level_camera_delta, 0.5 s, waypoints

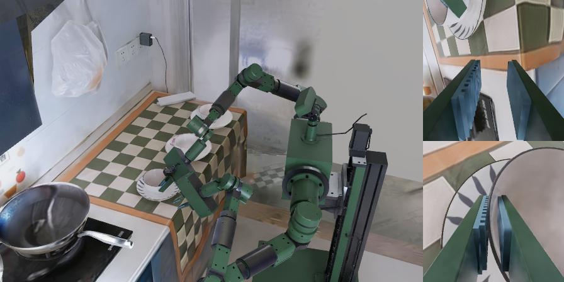R -194 1142 1343, -64 75 -18, -46 -19 86, 8. L -116 1095 1204, -59 70 41, 58 71 -40, 22. Base. Head -7 39. Camera 1198, 0 56 83, 100 0 0

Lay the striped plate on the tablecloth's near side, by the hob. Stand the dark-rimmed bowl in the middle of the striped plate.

R499502499500499501528 L500500500500500500499 B500500500 E500500
